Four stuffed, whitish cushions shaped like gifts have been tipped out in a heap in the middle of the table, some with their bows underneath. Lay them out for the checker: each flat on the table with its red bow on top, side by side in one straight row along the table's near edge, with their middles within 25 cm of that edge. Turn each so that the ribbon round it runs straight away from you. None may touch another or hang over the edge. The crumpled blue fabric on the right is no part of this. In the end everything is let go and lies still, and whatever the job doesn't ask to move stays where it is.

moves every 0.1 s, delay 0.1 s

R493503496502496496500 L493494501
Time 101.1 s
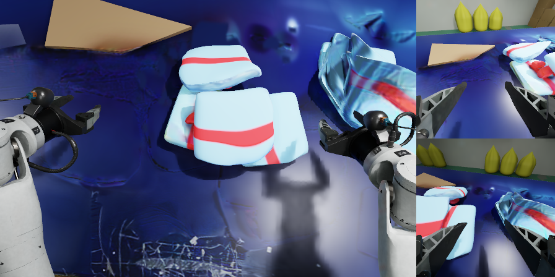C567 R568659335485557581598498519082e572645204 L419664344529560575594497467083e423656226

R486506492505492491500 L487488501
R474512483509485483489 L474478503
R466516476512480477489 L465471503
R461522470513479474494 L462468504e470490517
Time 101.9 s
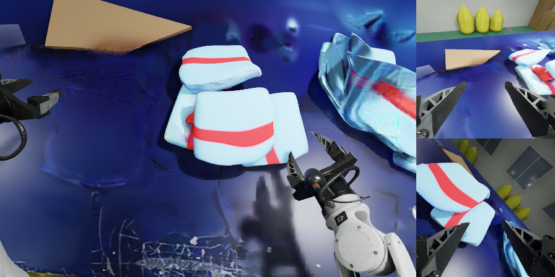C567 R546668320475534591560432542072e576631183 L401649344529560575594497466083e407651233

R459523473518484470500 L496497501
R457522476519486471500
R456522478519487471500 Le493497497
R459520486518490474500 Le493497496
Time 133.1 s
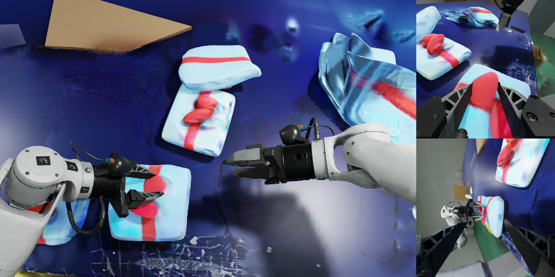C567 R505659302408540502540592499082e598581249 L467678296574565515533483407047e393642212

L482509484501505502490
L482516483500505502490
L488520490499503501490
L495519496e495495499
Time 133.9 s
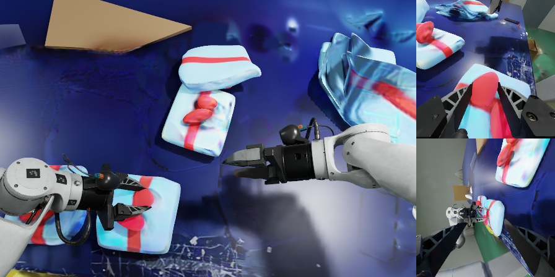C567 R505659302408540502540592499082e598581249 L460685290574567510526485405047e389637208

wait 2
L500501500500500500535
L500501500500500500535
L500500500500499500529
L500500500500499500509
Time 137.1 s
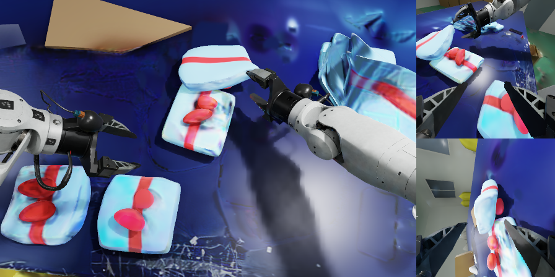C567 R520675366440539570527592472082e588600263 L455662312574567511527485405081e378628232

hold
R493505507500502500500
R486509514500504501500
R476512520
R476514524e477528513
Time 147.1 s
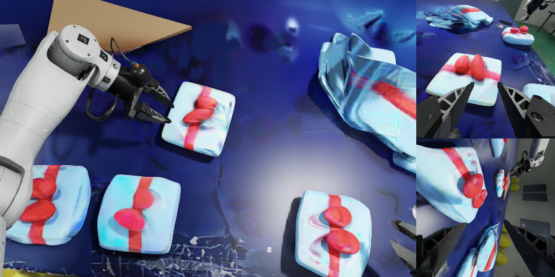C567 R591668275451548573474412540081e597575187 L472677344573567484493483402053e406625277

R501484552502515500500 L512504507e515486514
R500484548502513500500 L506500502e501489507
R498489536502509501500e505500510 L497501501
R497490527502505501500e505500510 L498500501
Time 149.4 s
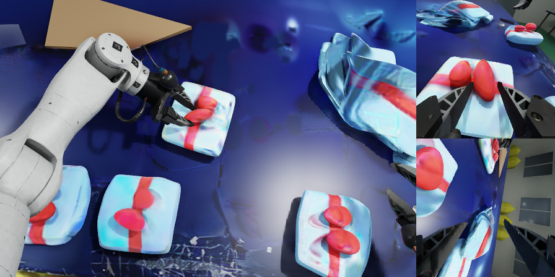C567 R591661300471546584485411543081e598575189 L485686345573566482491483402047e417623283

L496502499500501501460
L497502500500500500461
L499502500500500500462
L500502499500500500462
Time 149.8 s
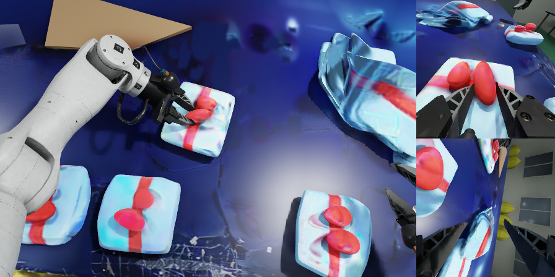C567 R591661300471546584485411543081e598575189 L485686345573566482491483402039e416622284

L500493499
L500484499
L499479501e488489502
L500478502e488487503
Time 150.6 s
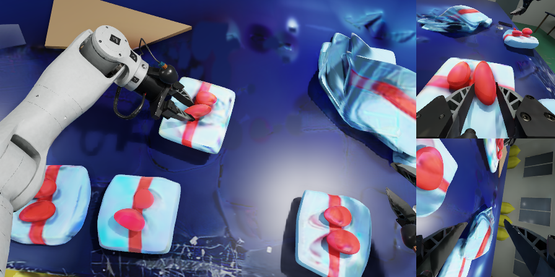C567 R591661300471546584485411543081e598575189 L485679344573566482491483402039e411619284

L501498500
L501498500
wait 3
L503496490
L506492480499498501490
L511489461499497500490
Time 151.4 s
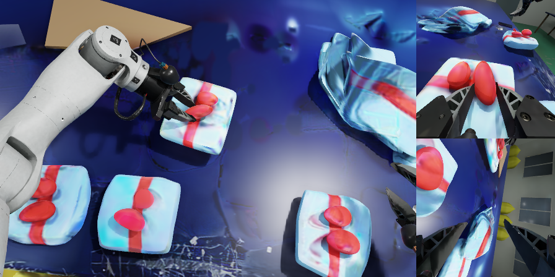C567 R591661300471546584485411543081e598575189 L486677342573566482492482402039e408620282

L515487447499496500490
L515490436499496500490
L516491434499496500490
L517495432499496500490
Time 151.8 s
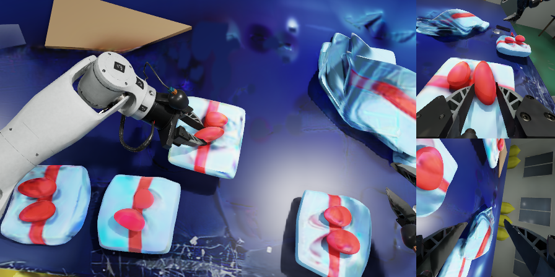C567 R591661300471546584485411543081e598575189 L494672322574566487499482402039e395624270

L518497432500497499490
L518502431499497499490
L518506431499497499490e494522462
L518515434500498499490e498522461
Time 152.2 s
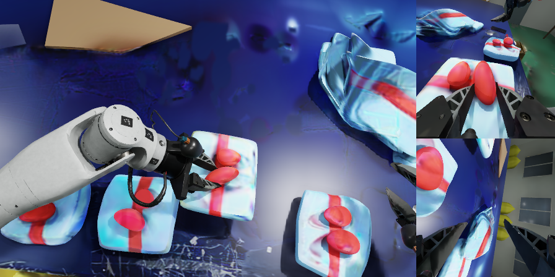C567 R591661300471546584485411543081e598575189 L502671296574567493506483402039e388629256

L518521437500498499490
L513524449
L510524460498500499490
L506521480
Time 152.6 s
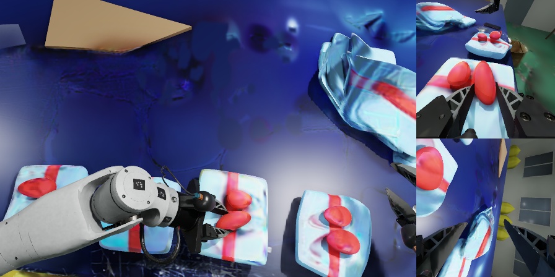C567 R591661300471546584485411543081e598575189 L509680275575566496509484402039e388636244

L504518489
L501511498
L500504498
hold
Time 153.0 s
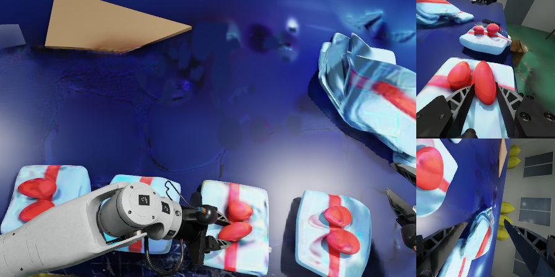C567 R591661300471546584485411543081e598575189 L510685271575566495509483402039e388638241

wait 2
L501500500500500500515
L501500500500500500515
L501500500500500500512
hold
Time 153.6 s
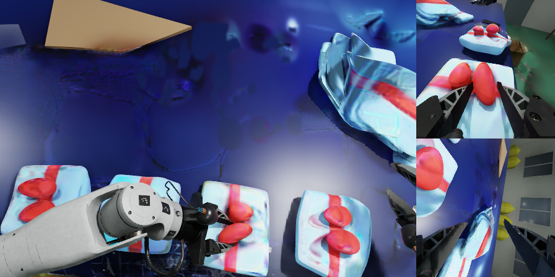C567 R591661300471546584485411543081e598575189 L510685271575566495509483402051e388638241

hold
hold
L491494501
L482487502
L473478516
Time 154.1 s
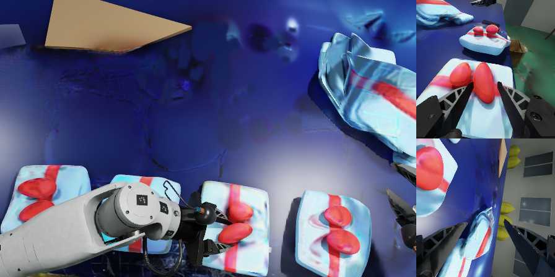C567 R591661300471546584485411543081e598575189 L508684271575566495508483402052e387636241

L468473529
L469473548
L473475558
L478477566
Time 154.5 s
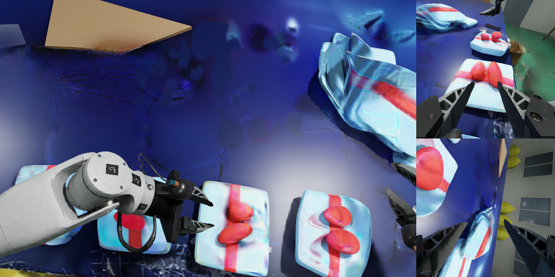C567 R591661300471546584485411543081e598575189 L496674283575566493508481402052e381628244

L482478568
L487480563
L489481558
L492486542
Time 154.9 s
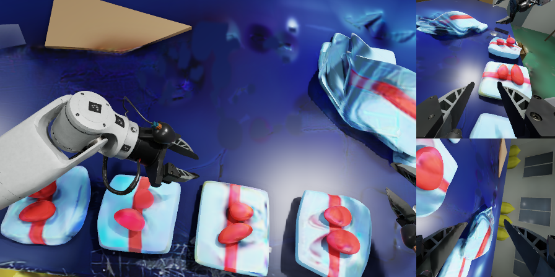C567 R591661300471546584485411543081e598575189 L488666307575566494508482402052e382624255

L495489529
L498494513
L500497505
hold
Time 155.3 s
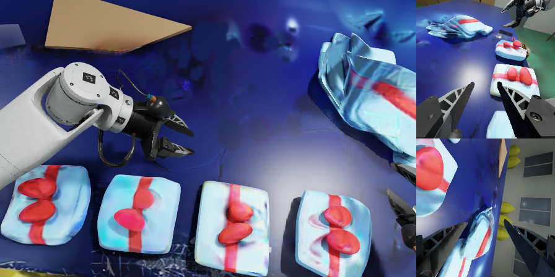C567 R591661300471546584485411543081e598575189 L486663317575566495509483402052e385622260

hold
hold
hold
hold
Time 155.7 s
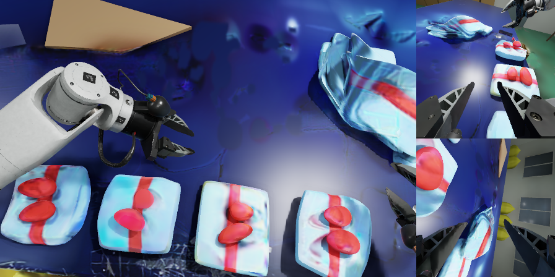C567 R591661300471546584485411543081e598575189 L486663317575566495509483402052e385622260

hold
hold
hold
hold
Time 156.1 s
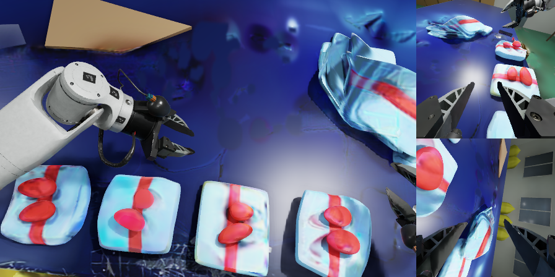C567 R591661300471546584485411543081e598575189 L486663317575566495509483402052e385622260

hold
hold
hold
hold
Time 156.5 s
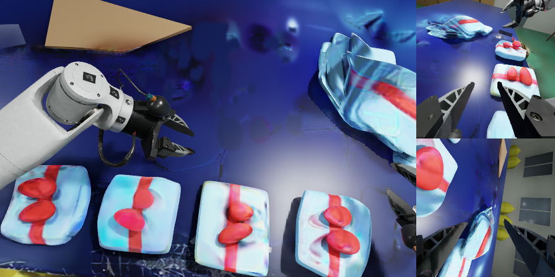C567 R591661300471546584485411543081e598575189 L486663317575566495509483402052e385622260

done
